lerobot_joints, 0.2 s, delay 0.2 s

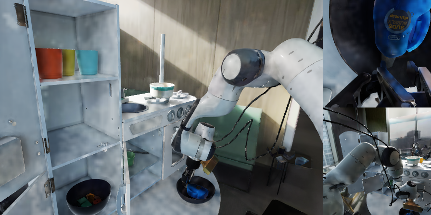R joints -20 53 4 -110 39 173 -72, 577 -189 51, 20 6 -98, -25 97 1, 36. Camera 56 490 677, 71 -66 -26, -67 -74 4
{"j1.pos": -19.7, "j2.pos": 52.6, "j3.pos": 4.1, "j4.pos": -110.3, "j5.pos": 39.3, "j6.pos": 173.2, "j7.pos": -71.5, "grip.pos": 42}

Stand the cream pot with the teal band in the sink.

{"j1.pos": -12.5, "j2.pos": 34.7, "j3.pos": -4.2, "j4.pos": -121.6, "j5.pos": 38.3, "j6.pos": 165.8, "j7.pos": -61.6, "grip.pos": 42}
